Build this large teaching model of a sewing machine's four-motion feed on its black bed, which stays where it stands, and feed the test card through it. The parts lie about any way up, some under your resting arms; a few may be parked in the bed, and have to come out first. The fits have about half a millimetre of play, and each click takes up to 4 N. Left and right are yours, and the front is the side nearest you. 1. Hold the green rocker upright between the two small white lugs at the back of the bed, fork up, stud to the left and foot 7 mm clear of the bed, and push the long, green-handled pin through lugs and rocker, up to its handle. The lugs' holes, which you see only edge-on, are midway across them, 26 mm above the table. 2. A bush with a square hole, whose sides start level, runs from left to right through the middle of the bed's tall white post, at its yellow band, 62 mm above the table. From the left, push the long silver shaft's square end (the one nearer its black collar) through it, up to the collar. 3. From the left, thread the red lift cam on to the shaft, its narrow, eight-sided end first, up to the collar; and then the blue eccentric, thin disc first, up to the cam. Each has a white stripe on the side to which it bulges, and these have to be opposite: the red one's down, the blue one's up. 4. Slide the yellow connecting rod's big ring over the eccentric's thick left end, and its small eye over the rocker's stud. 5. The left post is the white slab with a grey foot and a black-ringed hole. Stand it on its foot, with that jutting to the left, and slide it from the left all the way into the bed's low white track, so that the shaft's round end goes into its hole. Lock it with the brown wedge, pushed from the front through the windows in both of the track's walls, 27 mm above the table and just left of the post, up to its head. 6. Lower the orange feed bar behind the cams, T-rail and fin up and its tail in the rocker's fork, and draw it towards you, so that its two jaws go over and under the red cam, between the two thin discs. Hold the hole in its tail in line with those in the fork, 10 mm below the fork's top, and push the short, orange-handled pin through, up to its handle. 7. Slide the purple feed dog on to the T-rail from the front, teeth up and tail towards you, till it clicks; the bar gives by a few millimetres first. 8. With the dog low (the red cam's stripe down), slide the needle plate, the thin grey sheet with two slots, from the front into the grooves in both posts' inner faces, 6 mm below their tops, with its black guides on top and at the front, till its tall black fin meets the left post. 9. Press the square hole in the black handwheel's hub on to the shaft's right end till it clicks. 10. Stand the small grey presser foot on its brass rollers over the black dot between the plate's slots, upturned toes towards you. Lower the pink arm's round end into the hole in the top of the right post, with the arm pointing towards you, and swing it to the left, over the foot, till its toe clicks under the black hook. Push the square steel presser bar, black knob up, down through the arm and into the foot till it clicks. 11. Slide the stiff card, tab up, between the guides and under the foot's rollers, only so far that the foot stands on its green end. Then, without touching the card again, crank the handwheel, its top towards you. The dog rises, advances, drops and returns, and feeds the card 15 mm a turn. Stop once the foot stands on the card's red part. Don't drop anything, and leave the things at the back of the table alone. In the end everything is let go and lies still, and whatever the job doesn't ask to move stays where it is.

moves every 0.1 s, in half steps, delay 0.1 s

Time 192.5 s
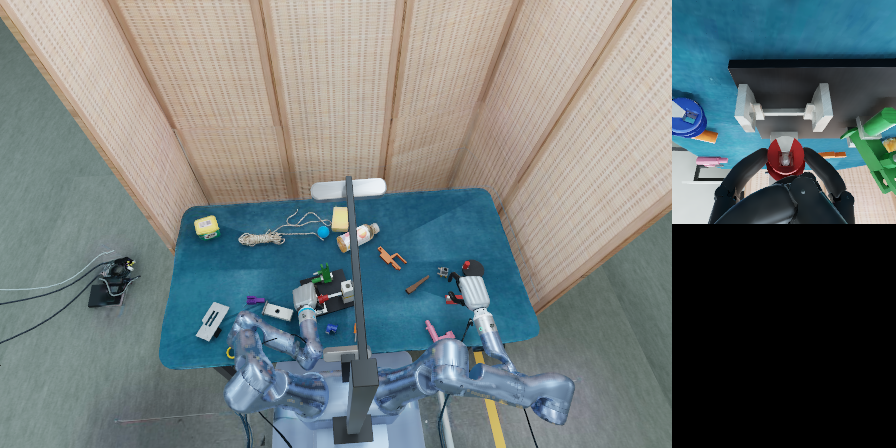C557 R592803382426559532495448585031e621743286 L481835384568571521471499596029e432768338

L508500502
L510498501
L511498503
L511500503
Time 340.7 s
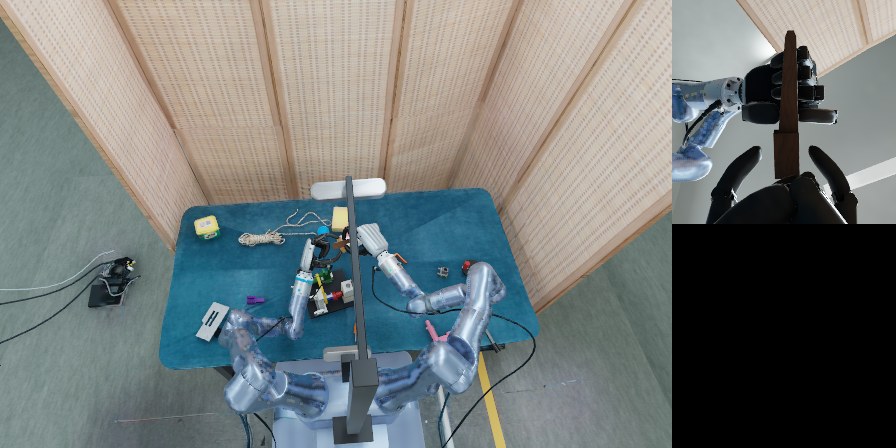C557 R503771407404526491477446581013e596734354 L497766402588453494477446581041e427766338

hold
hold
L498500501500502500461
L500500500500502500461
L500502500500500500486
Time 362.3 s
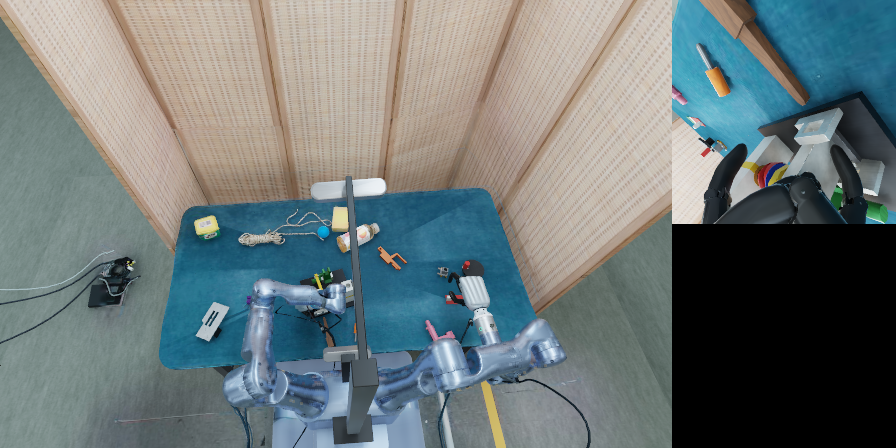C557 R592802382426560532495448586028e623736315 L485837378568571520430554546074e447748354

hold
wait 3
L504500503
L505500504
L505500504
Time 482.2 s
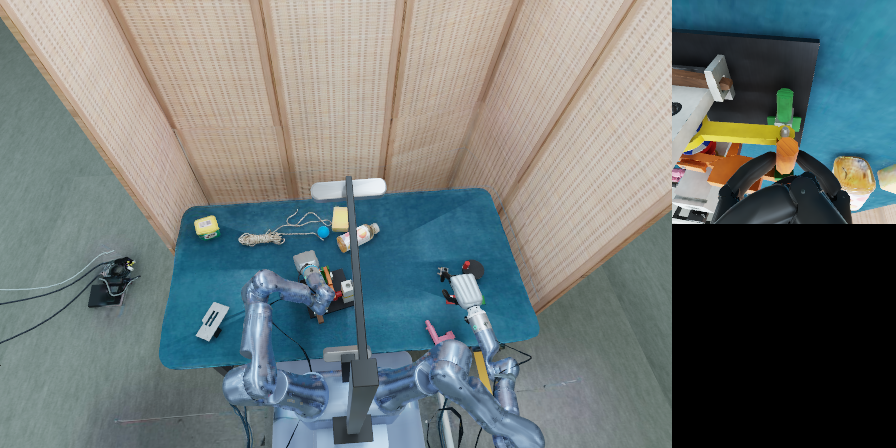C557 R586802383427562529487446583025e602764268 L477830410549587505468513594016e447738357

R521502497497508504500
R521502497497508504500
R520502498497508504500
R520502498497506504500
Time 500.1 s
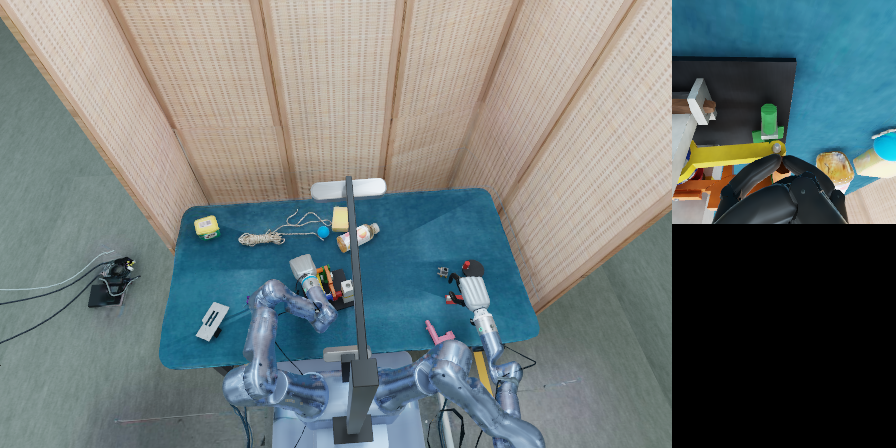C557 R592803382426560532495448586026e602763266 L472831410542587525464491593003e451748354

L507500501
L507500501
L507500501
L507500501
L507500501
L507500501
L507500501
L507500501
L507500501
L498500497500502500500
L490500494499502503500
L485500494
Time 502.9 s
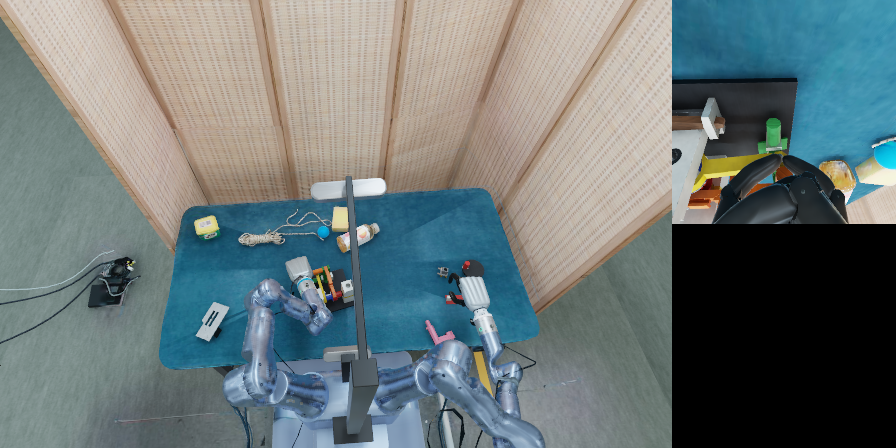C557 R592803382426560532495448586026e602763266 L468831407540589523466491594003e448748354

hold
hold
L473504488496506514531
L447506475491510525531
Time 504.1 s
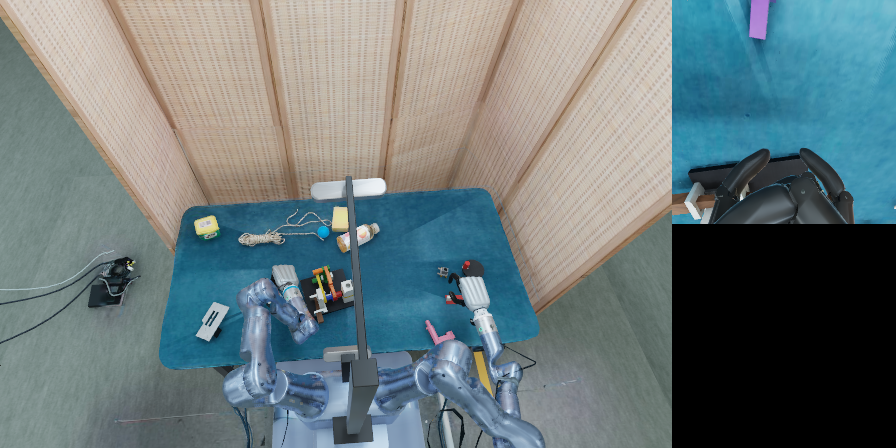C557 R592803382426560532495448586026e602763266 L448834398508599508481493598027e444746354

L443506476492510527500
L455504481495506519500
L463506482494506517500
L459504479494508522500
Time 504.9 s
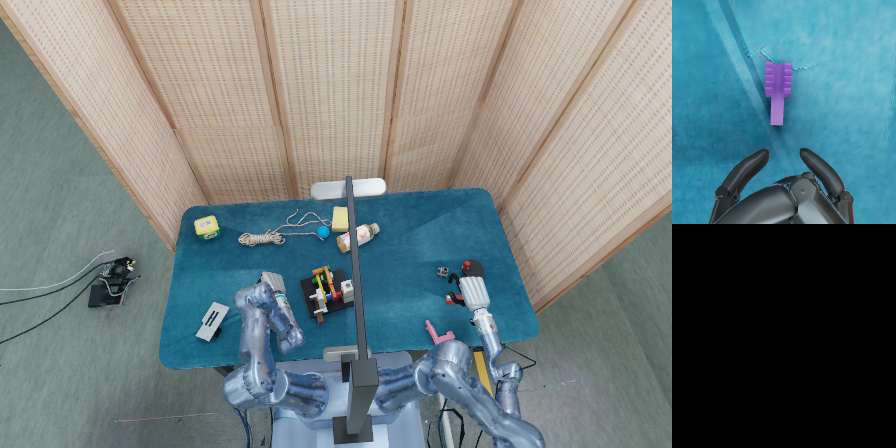C557 R592803382426560532495448586026e602763266 L430837391481598500493498600027e443750353

L487514493498502505500
L490512494
L490512494497502504500
L491512496
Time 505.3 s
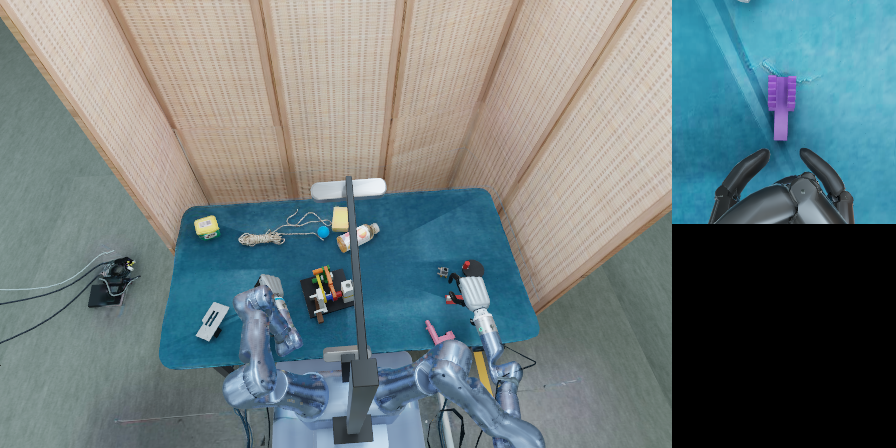C557 R592803382426560532495448586026e602763266 L428839390478597500494499600027e442752352

L490512494497502504500
L493510495
L496506497
hold
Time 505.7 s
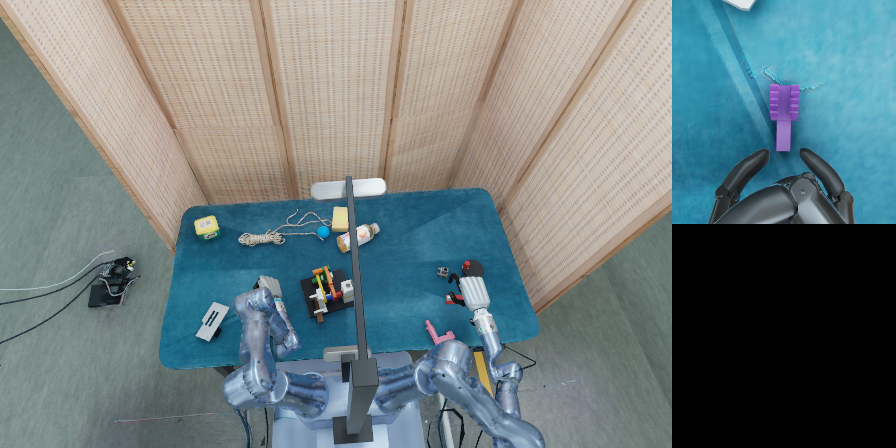C557 R592803382426560532495448586026e602763266 L426841389476597499495500600027e442753351

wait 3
L500506500
L497512499
L496516497
L497516499
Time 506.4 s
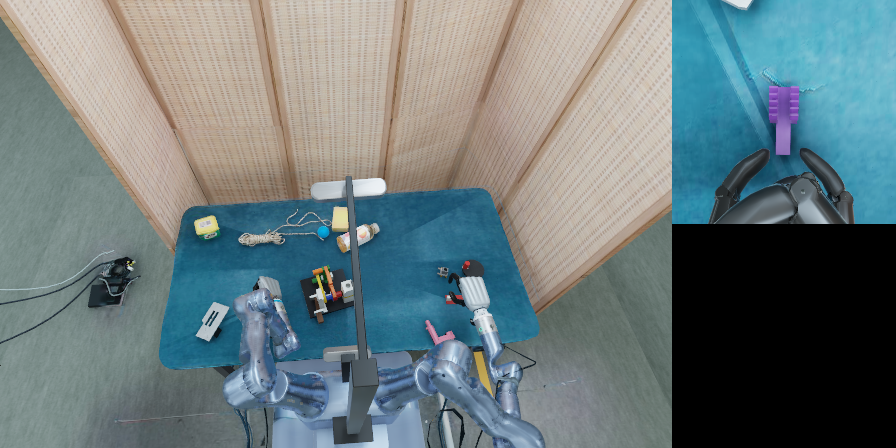C557 R592803382426560532495448586026e602763266 L426843389475597499495500600027e442754351

L499512498
L499512498
L497514499
L497514499
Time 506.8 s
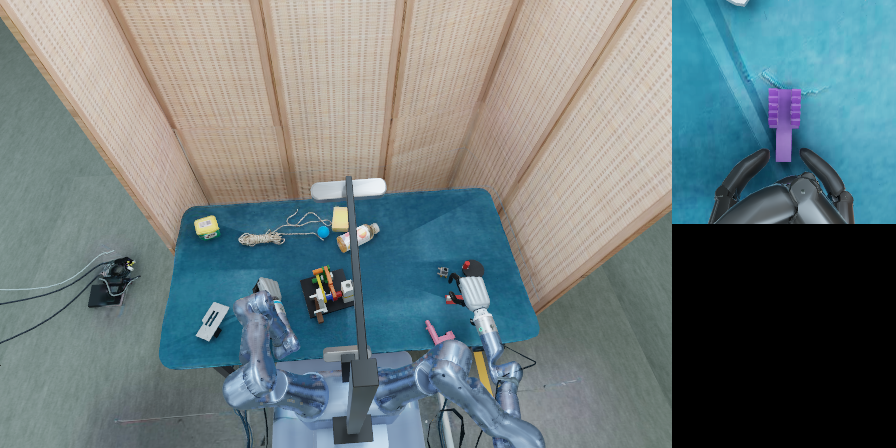C557 R592803382426560532495448586026e602763266 L425845389475597499495500600027e442756350

L497514499
L497516499
L497516499
L499512498
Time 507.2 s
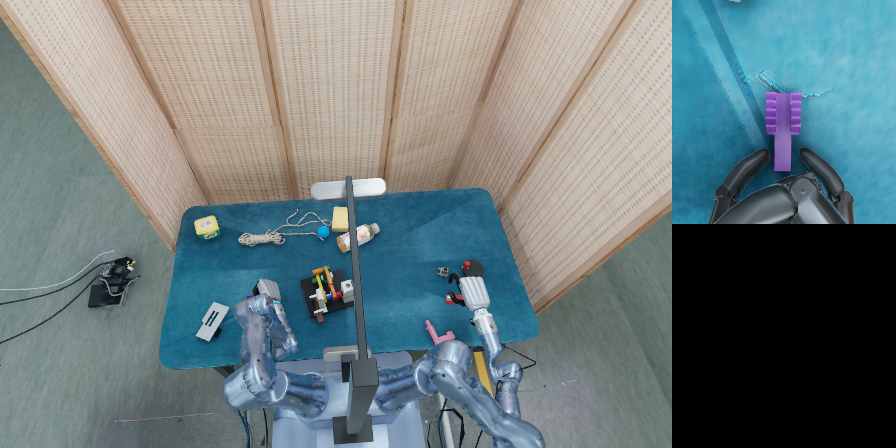C557 R592803382426560532495448586026e602763266 L424848389475597499495500600027e442759348

L501504497
L502502499
hold
hold
L502502499500500500470
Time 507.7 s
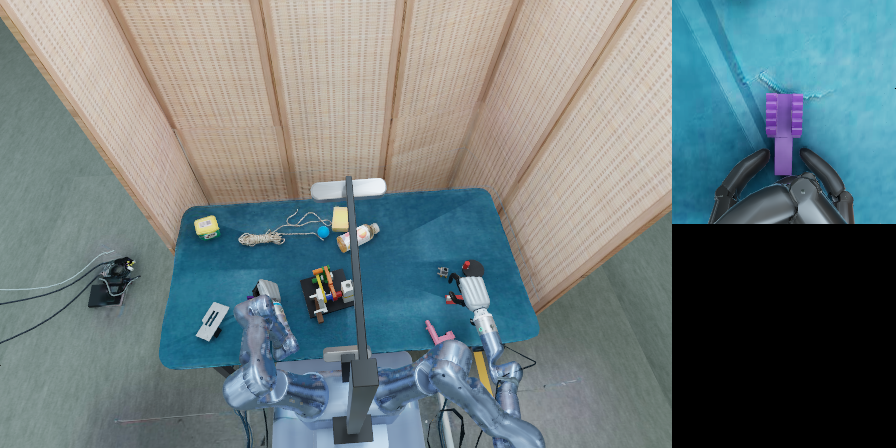C557 R592803382426560532495448586026e602763266 L424849389475597499495500600027e442759348

L502502499500500500470
L499500498500500500492
L501502497500500500492
L501502497500500500492
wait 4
L500478500
L500456500
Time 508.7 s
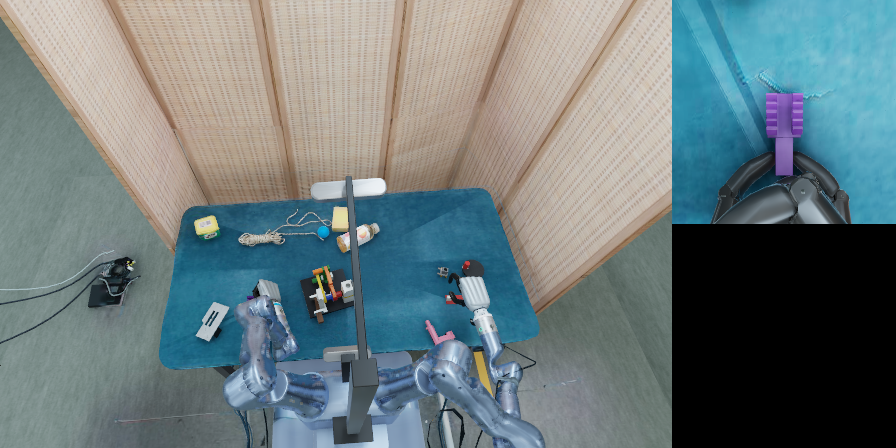C557 R592803382426560532495448586027e602763266 L425849388476597498496501600013e441757349

L499424507
L501410506
L522400502503512501492
L541398496504522503492
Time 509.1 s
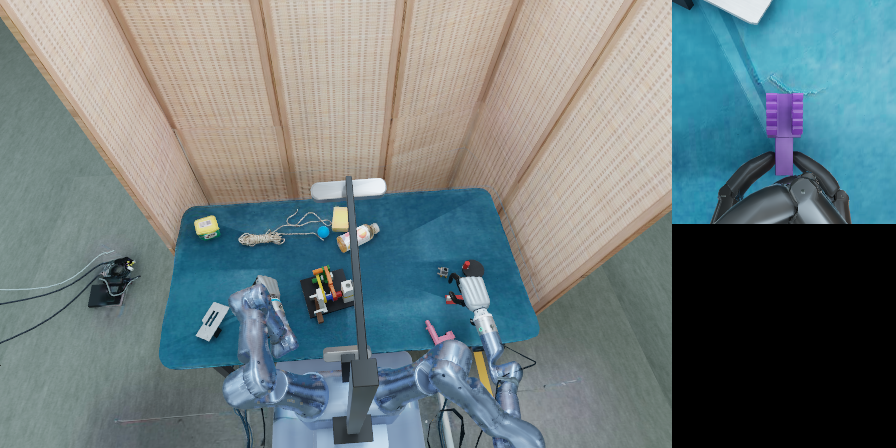C557 R592803382426560532495448586027e602763266 L426835388476597498497501600013e440749353

L563410502504530503492
L572422510504534503492
L572446519503534501492
L568464524503530501492
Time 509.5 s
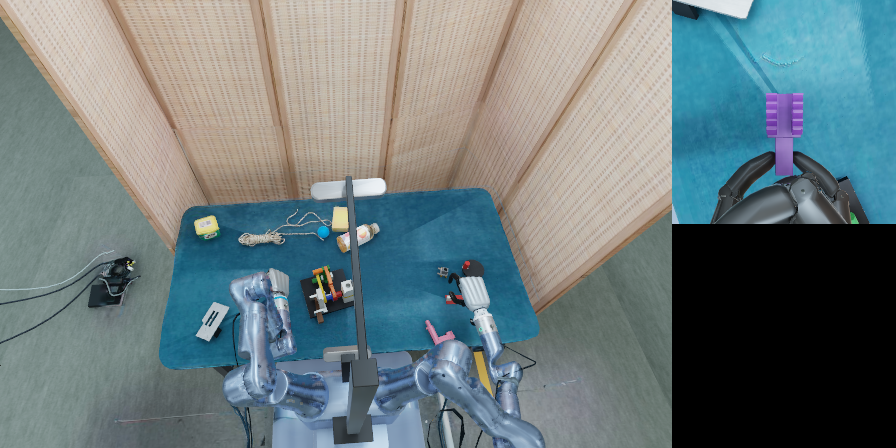C557 R592803382426560532495448586027e602763266 L439819388475597504518500598013e443738356

L555478520501524502492
L557482516501526502492
L564482517503530501492
L553484514503524501492
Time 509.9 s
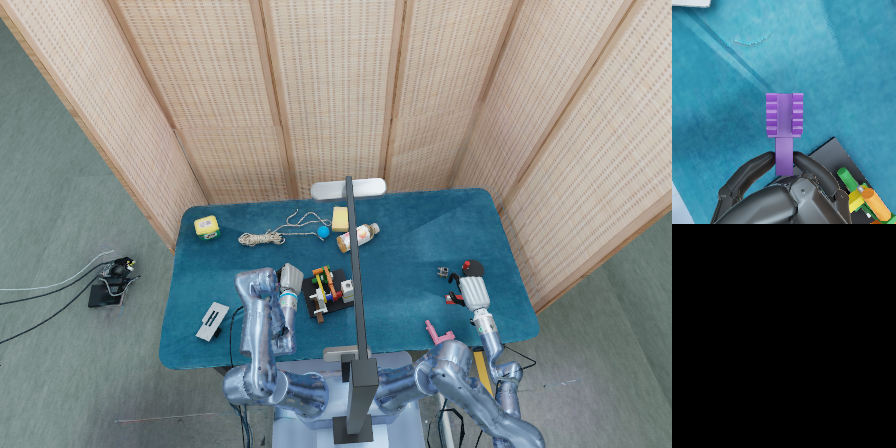C557 R592803382426560532495448586027e602763266 L451815391476597510537500593013e448733357

L553486509501524502492
L564488508501530502492
L550490507502524499492
L548492503503524501492
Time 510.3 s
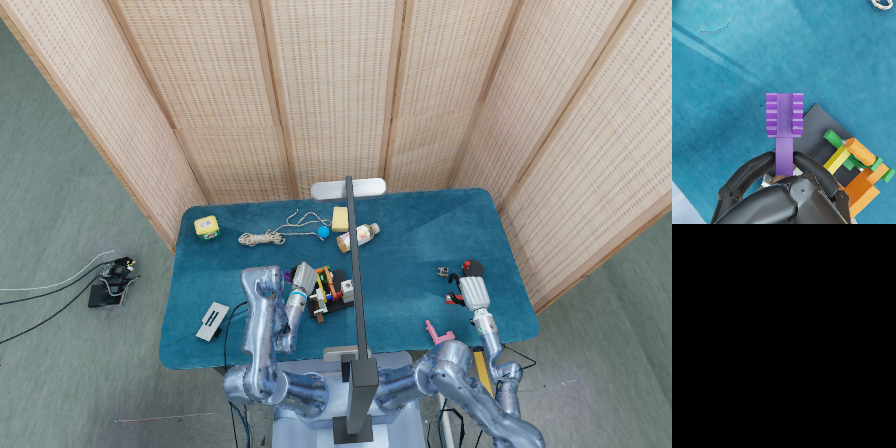C557 R592803382426560532495448586027e602763266 L463813392478597514553500585013e452730358

L561492503503530501492
L551494501501524502492
L546496493501524502492
L558496486503532501492
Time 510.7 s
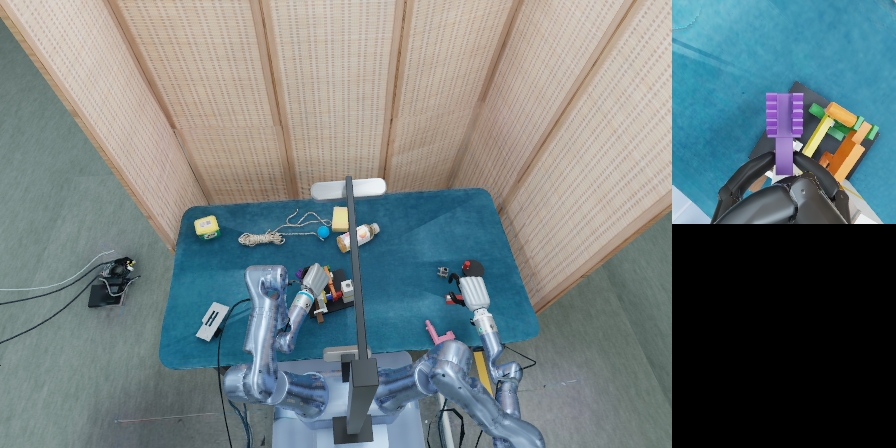C557 R592803382426560532495448586027e602763266 L474813391481596519568500573013e455729357

L546498488503524501492
L542502481501522502492
L552504471501528502492
L546504472500524500492
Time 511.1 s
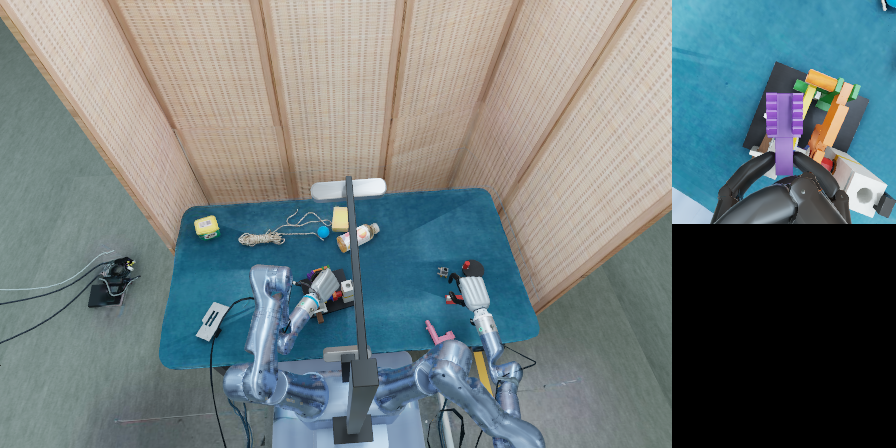C557 R592803382426560532495448586027e602763266 L482813388483596522579500561013e458730357

L540512469502522499492
L544518464503524501492
L546522459501524502492
L536526466503520501491
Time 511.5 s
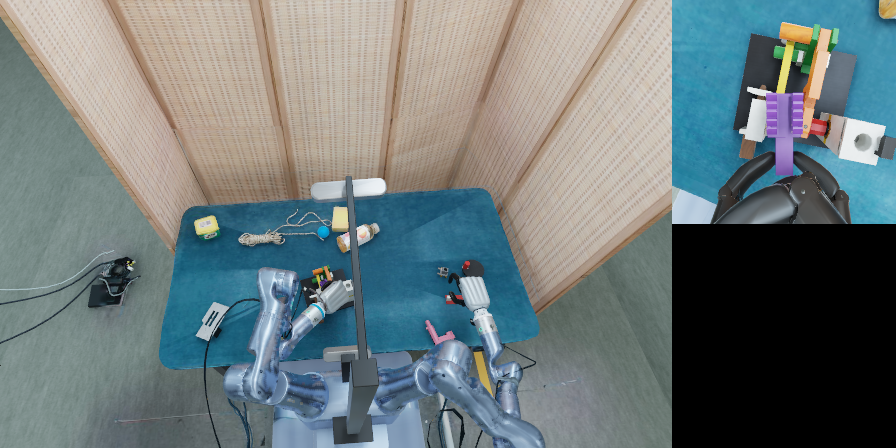C557 R592803382426560532495448586027e602763266 L491817380487596524589500546013e462734356

L526530469502516499491e502540492
L519530473502512499491
L515524478502508499491
L514518483500506500491
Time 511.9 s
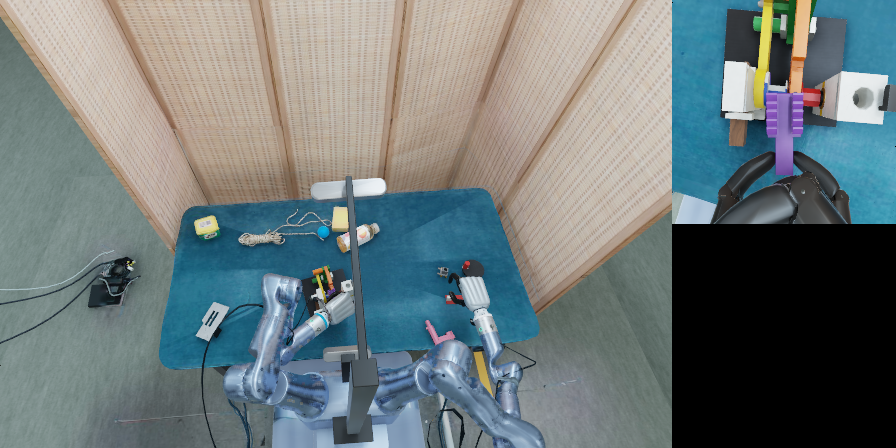C557 R592803382426560532495448586027e602763266 L496823373490596526593500536013e463741355

L510512490500506500491
L507510496
L505512497502504499491
L504514500502506499491
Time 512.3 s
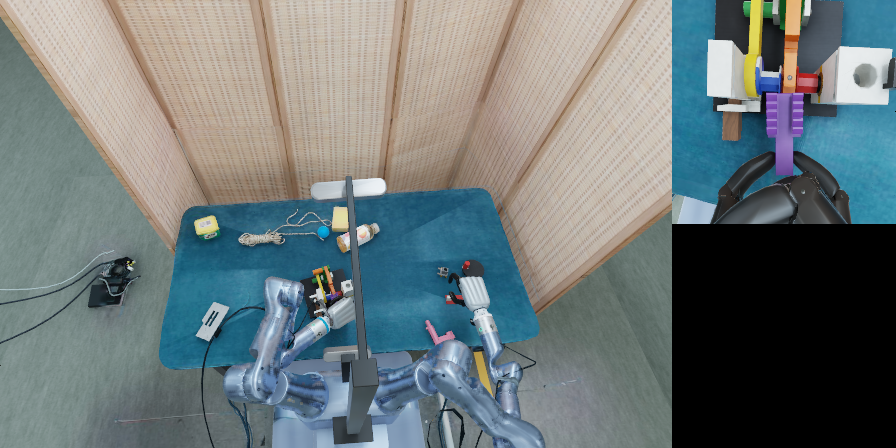C557 R592803382426560532495448586027e602763266 L498826371491596527594500533013e464745354

L504514500e485508502
L504512500501504502491e483506503
L504508503
L501500506
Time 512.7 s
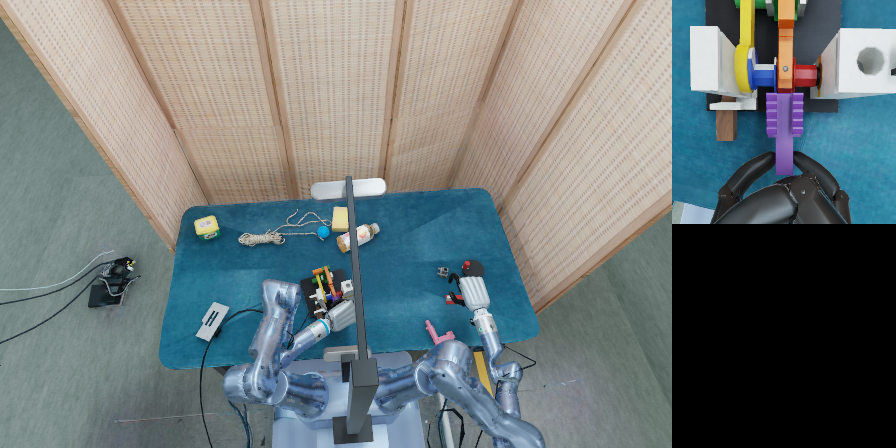C557 R592803382426560532495448586027e602763266 L498829371491596527595500531013e462746353

L502498503
L502498503
L502498503
L502498503
L501496502
L501496502
L499498503
L500496504
L500496504
L500496504
L500496504
L501498502
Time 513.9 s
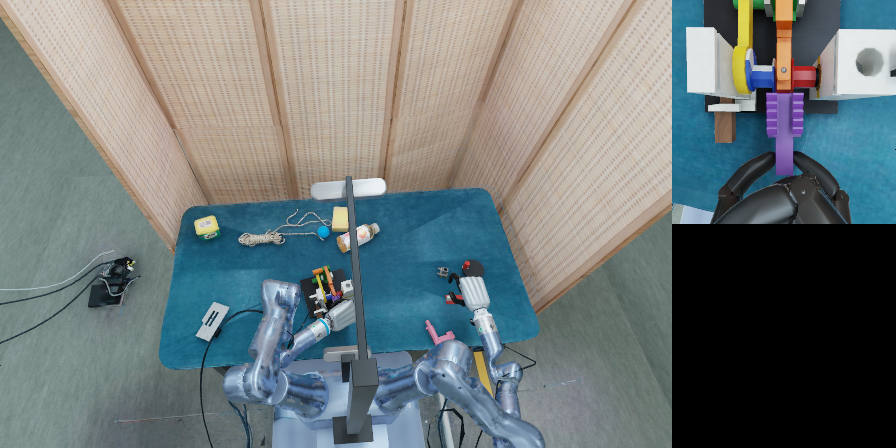C557 R592803382426560532495448586027e602763266 L499829371491596527595500531013e462747353

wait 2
L498498505
L497498511503500498491
L499498510
hold
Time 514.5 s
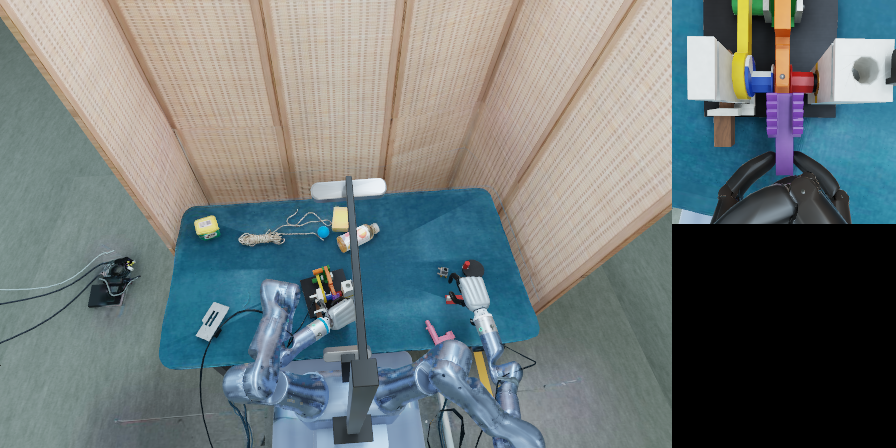C557 R592803382426560532495448586027e602763266 L498829373492595529595499530013e462746354

hold
hold
L499500503
L498500505
L497500506
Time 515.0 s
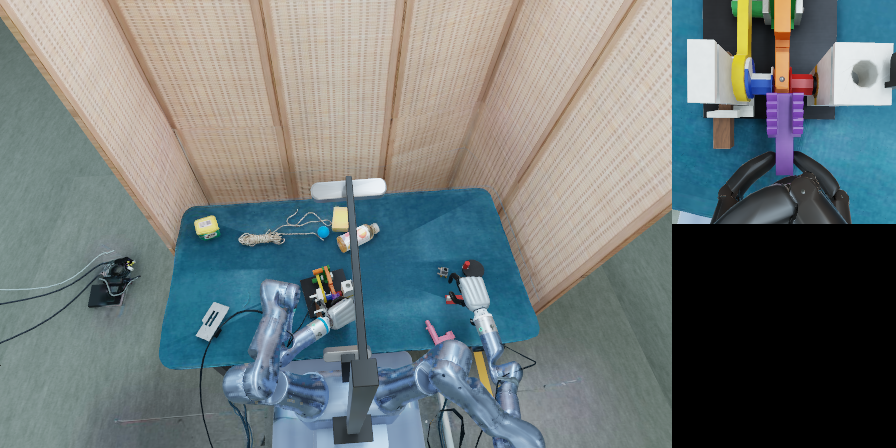C557 R592803382426560532495448586027e602763266 L498829373492595529595499531013e461747354

L496500509
L496498509
L494498510
L496498509e484492504
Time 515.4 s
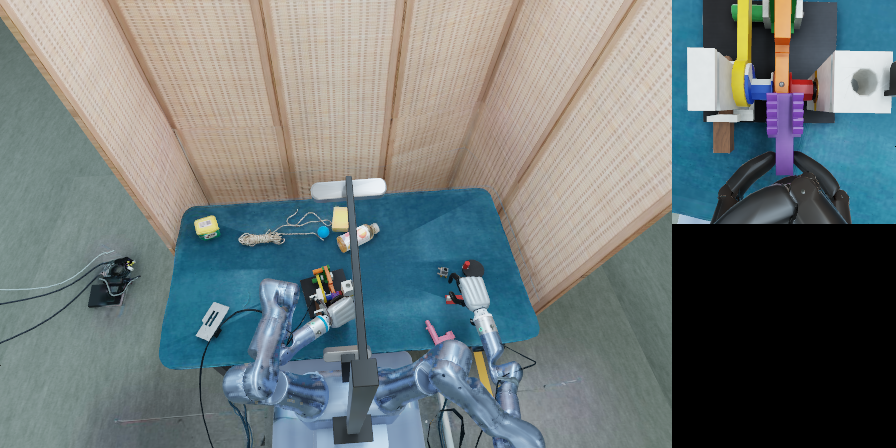C557 R592803382426560532495448586027e602763266 L498829374492596528595499531013e461746354

L496500509e484492504
L496498509
L497498511
L498498508
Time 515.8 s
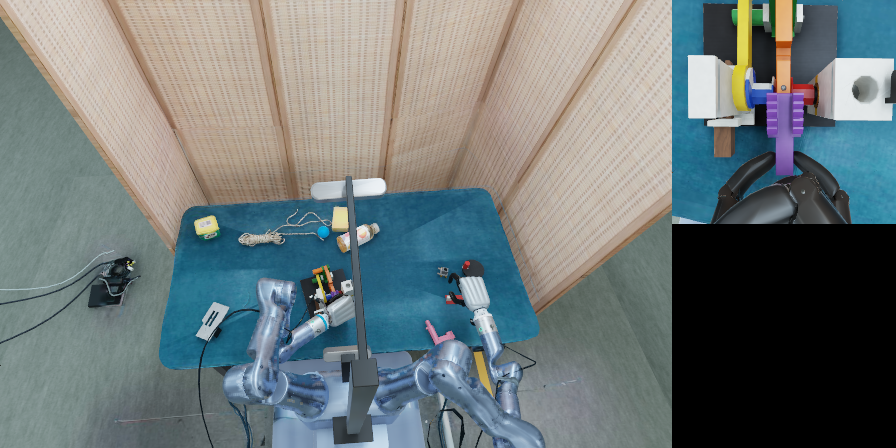C557 R592803382426560532495448586027e602763266 L497829375492596528595499530013e459745354

L498498505
L497498504
L497498504
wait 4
L498498505
L498498508
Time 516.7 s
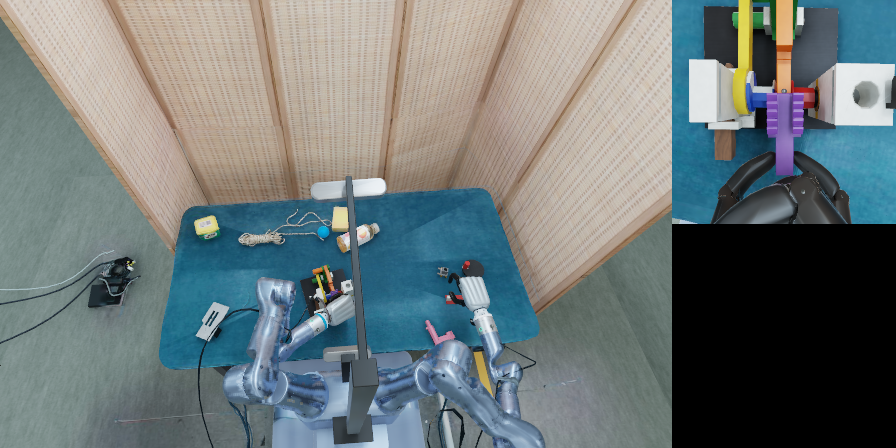C557 R592803382426560532495448586027e602763266 L497829376492596528595499530013e459745355

L498498508
L497498511
L497498511
L499500510
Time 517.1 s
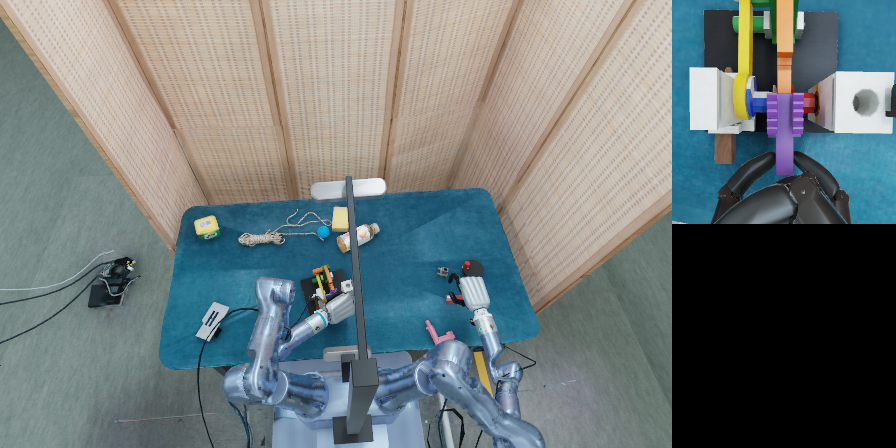C557 R592803382426560532495448586027e602763266 L497829378492596528595499531013e458744355

L498500508
L498498508
L498498508
L496500509
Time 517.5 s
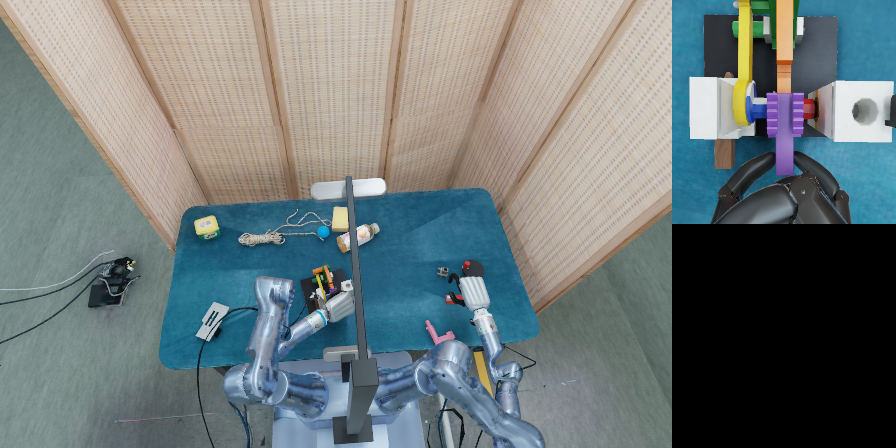C557 R592803382426560532495448586027e602763266 L496829379492596528595499531013e458743355

L498500505
hold
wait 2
L498500505
L498498505
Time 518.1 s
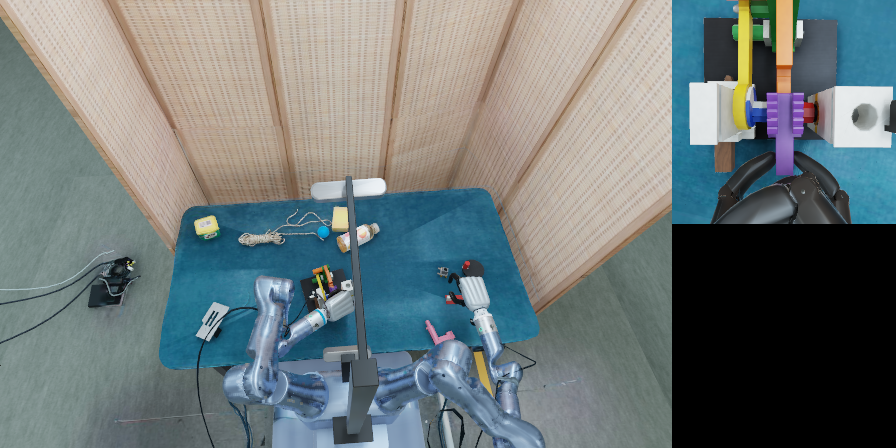C557 R592803382426560532495448586027e602763266 L496829380492596528595499530013e458743355

L498498505
L498498505
L498498508
L498500508
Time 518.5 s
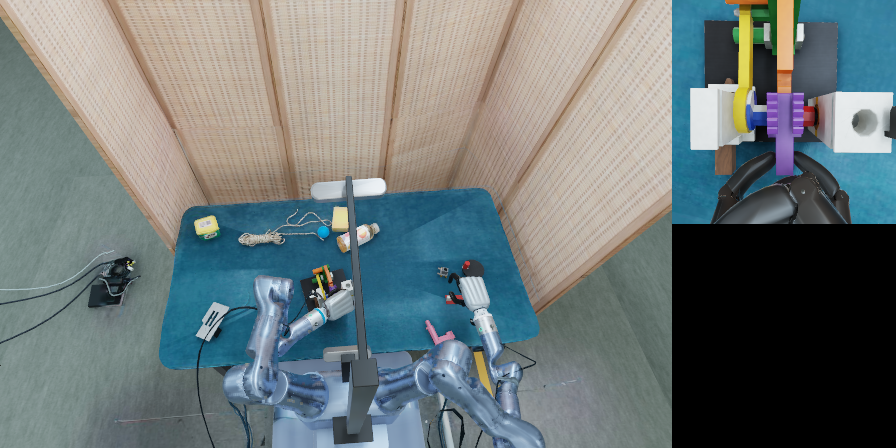C557 R592803382426560532495448586027e602763266 L496829380492596528595499531013e458743355

L498500505
L498498505
L498498505
L497498506
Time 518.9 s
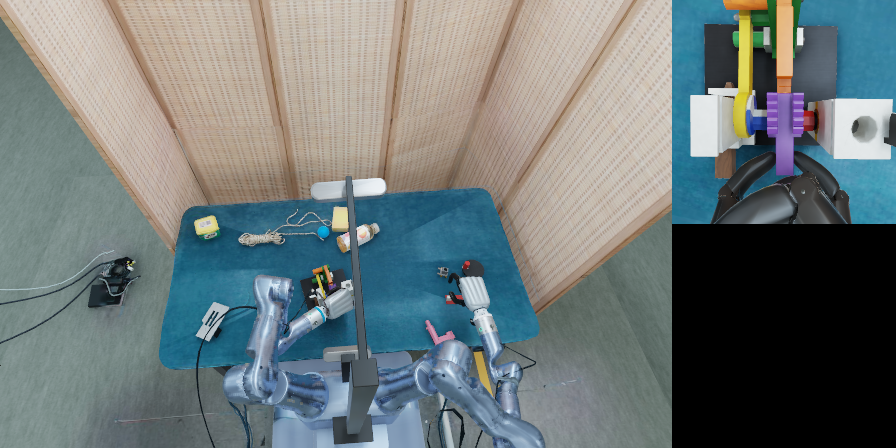C557 R592803382426560532495448586027e602763266 L495828381492596528595499531013e457742355

L499498507
L499498507
L498498508
L500500500
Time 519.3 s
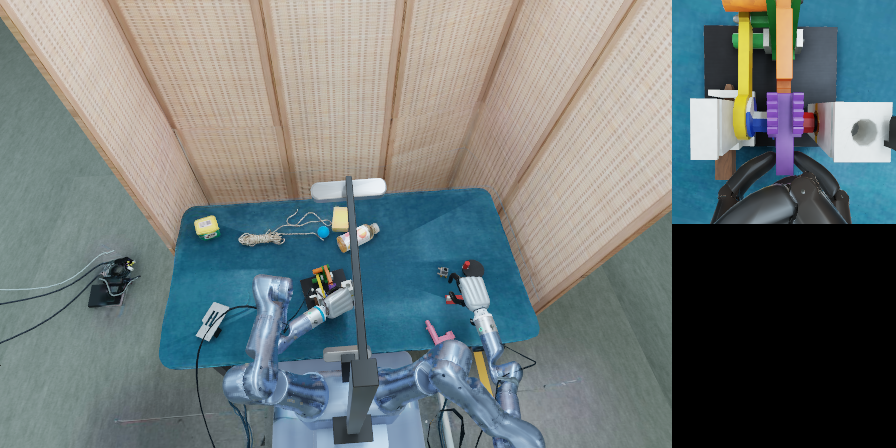C557 R592803382426560532495448586027e602763266 L495828382492596528595499530013e457742356

L500500500500500500491
hold
hold
hold
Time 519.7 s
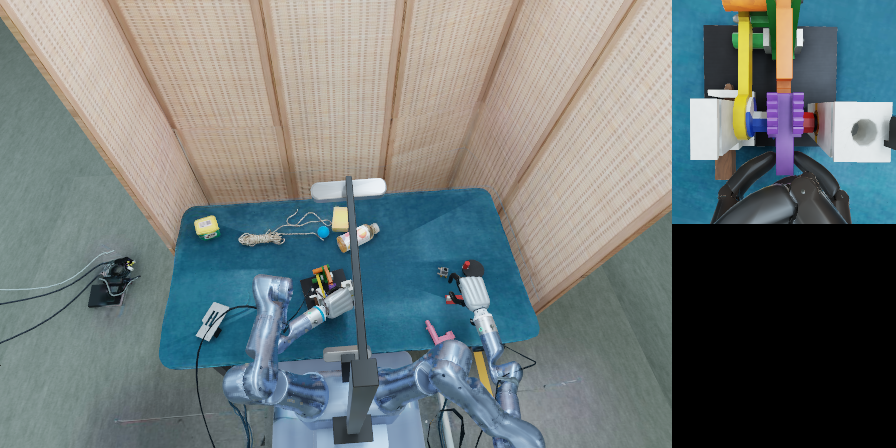C557 R592803382426560532495448586027e602763266 L495828382492596528595499530013e457742356

hold
L499500503
L497500506
L497500504
L497500504
L497500504
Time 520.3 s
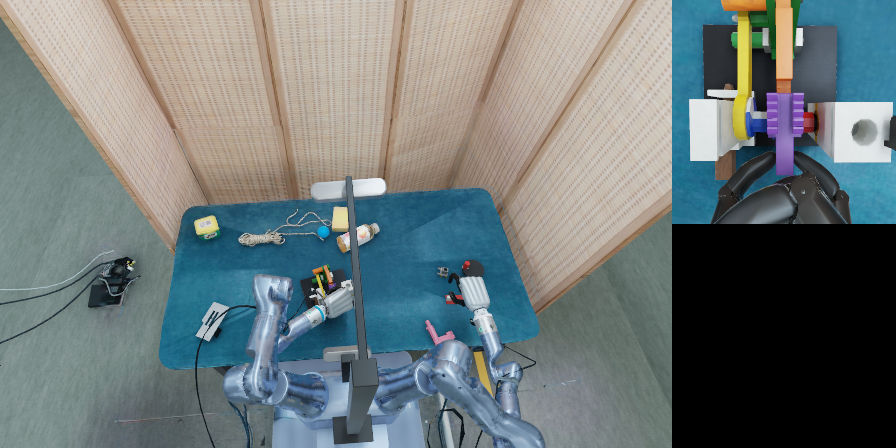C557 R592803382426560532495448586027e602763266 L495829382492596527595499530013e457742356

L497500504
L497500504
L497500504
L497500504
L497500504
L497500504
L497500504
hold
L498500501
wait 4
L499500498
L500500496
L500500500
hold
hold
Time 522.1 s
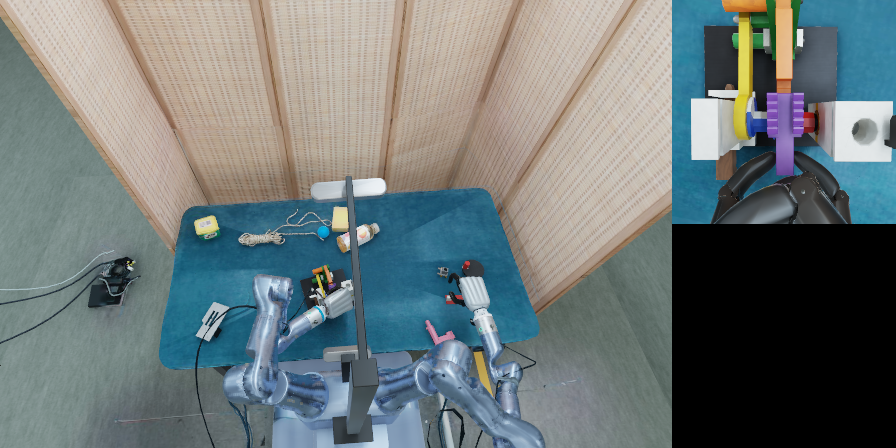C557 R592803382426560532495448586027e602763266 L495828382492596528595499530013e457742356

hold
L501500497
L502500495
L501500493
L502500492
L504502491
L504502491
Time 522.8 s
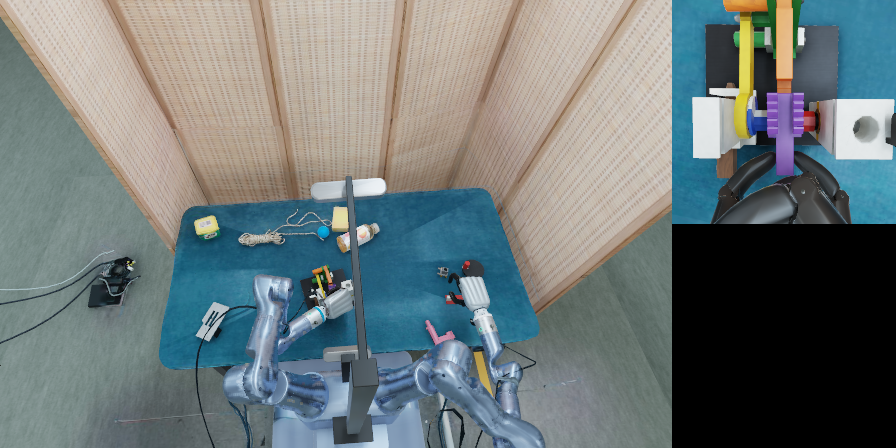C557 R592803382426560532495448586027e602763266 L495828381492596528595499530014e457742355

L504502491
L503502489
L505502488
L505502488
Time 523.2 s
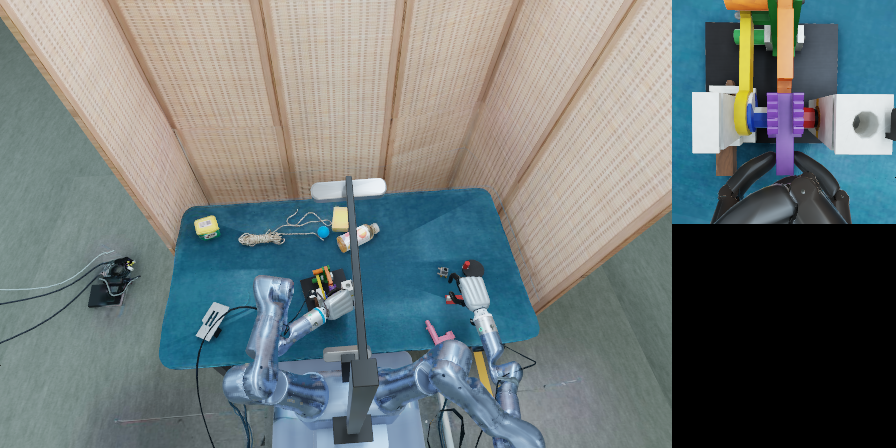C557 R592803382426560532495448586027e602763266 L496828380492595528595499530014e458743355

L505502488
L505502488
L505502488
L500500500500500500491
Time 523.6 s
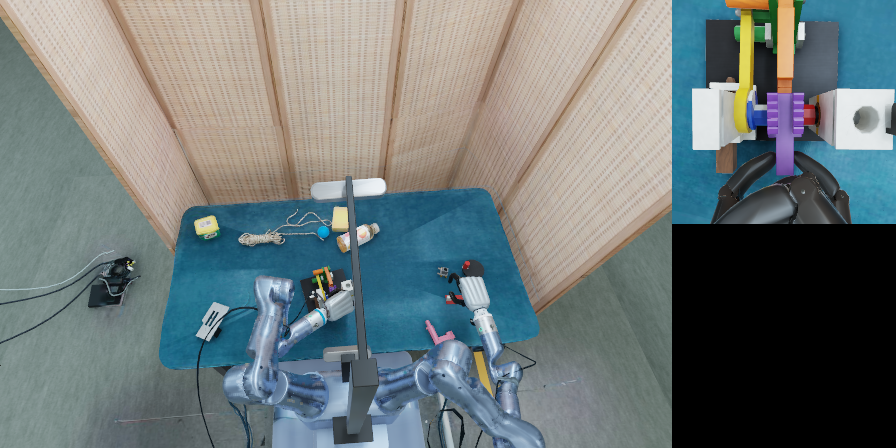C557 R592803382426560532495448586027e602763266 L496828380491595529595499531014e458743355

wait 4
L502500495
L502500495
L502502492
L502502492
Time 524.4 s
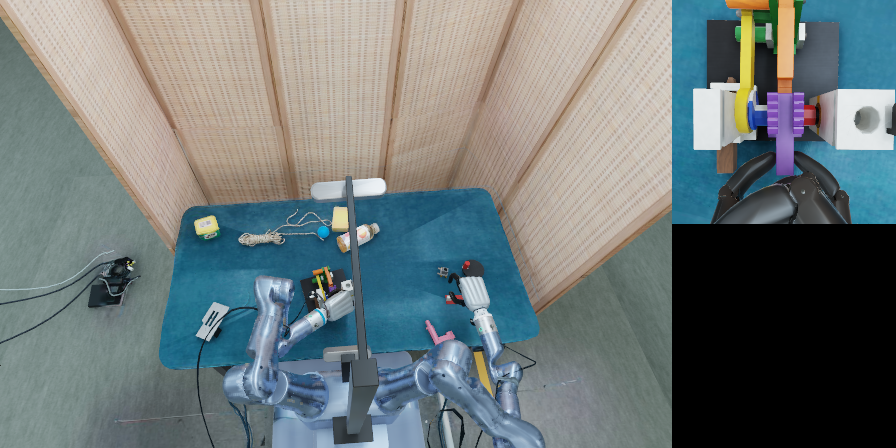C557 R592803382426560532495448586027e602763266 L496828380491595529595499531014e458743355

L500500500
hold
hold
hold
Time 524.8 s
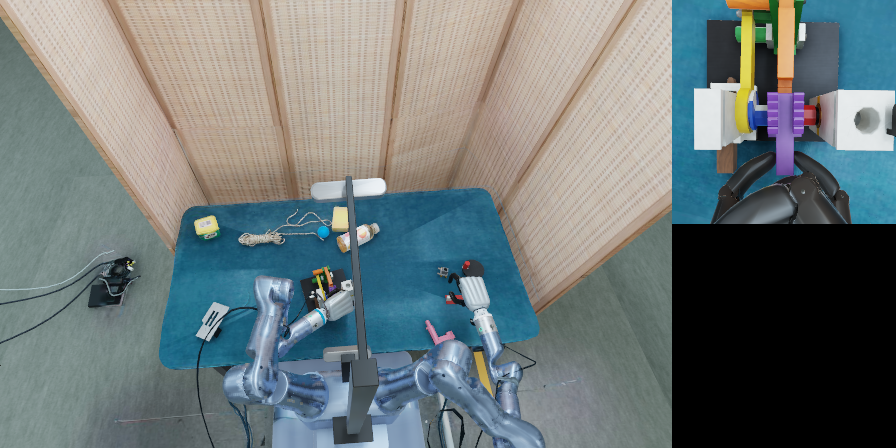C557 R592803382426560532495448586027e602763266 L495828380491595529595499531014e458743355

hold
L501500497501500502525
L501500497501500502525
L502500499500500500515
hold
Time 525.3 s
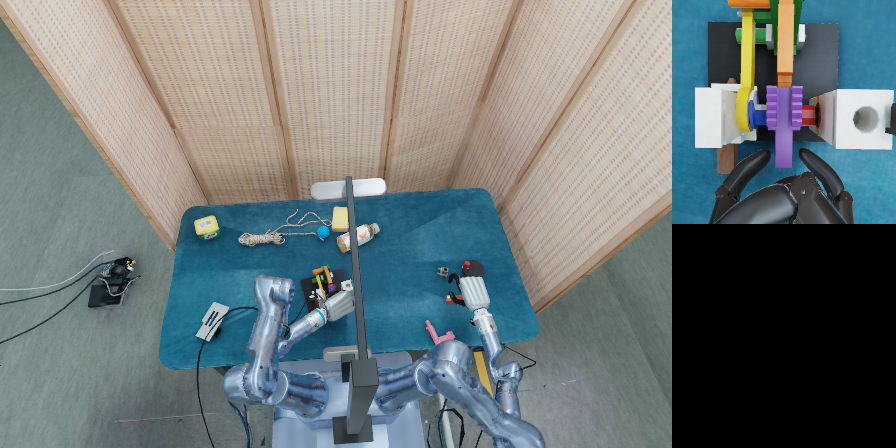C557 R592803382426560532495448586027e602763266 L495828380491595529595500531026e458743355

hold
hold
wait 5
L502476492500500500522
L505450484500500500522
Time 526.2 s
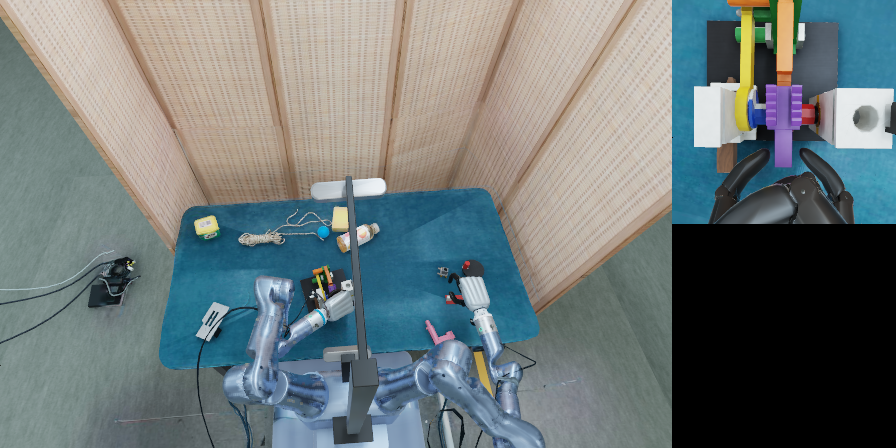C557 R592803382426560532495448586027e602763266 L496828379491595529595500531031e458742355

L485432497503494501513
L464430509505490502500
L441450517506486503500
L432472517507484505500
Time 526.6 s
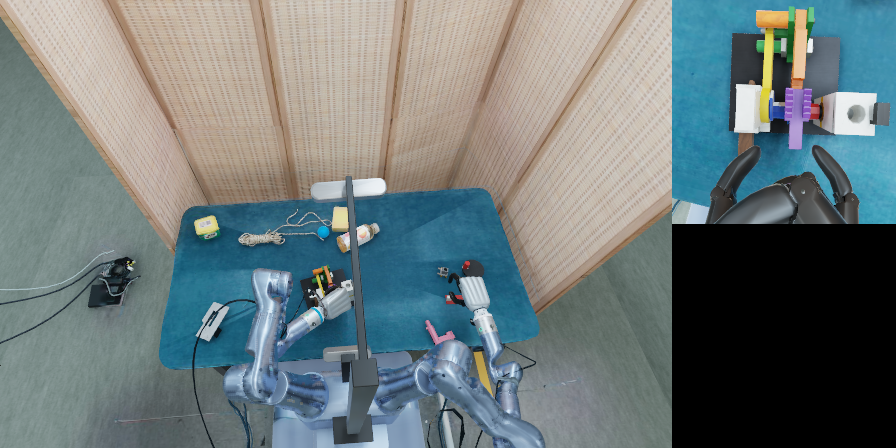C557 R592803382426560532495448586027e602763266 L491816378489595530594500535045e457735357

L429484516506484506500
L430494502505486504500
L428502490507486505500
L428508478505486504500e437540489
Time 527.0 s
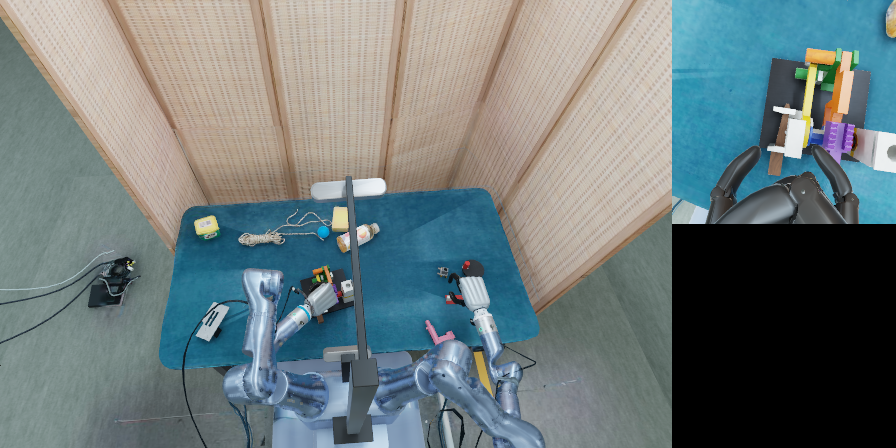C557 R592803382426560532495448586027e602763266 L476814379481592533589502545045e449737357

L432510476505486504500e428538485
L430508477505484504500
L432510476504484503500
L434514472505484504500e432540469
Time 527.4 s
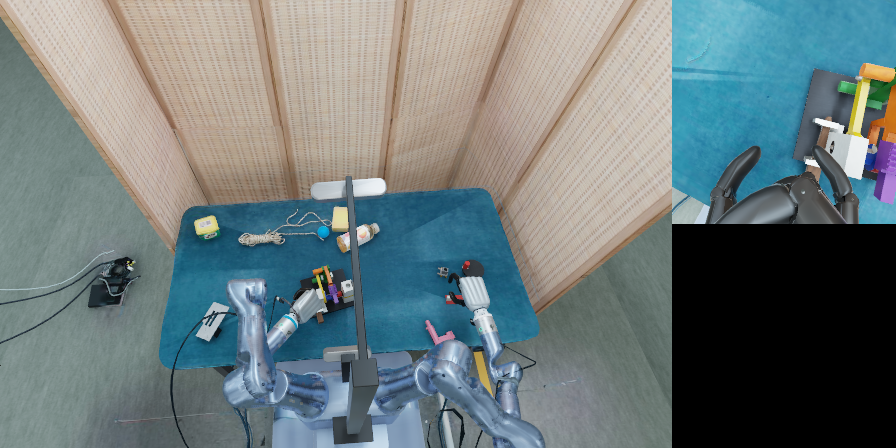C557 R592803382426560532495448586027e602763266 L462816374475591533584503554045e437745353

L433514471507484505500e423542460
L436516471505482502500
L436516471506482506500
L438520466506482506500e441538448
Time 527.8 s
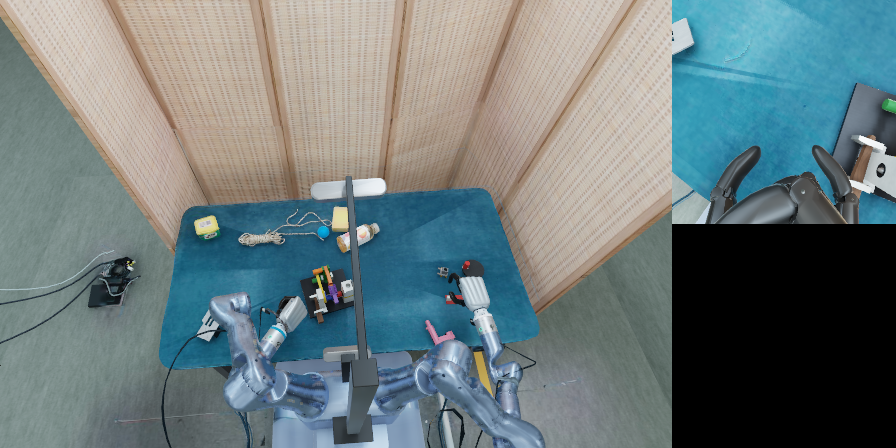C557 R592803382426560532495448586027e602763266 L451819370468589534578504563045e426753346

L438520466507482505500e434536438
L437520469507482505500
L436520471506482506500
L438520470506482506500e452522438
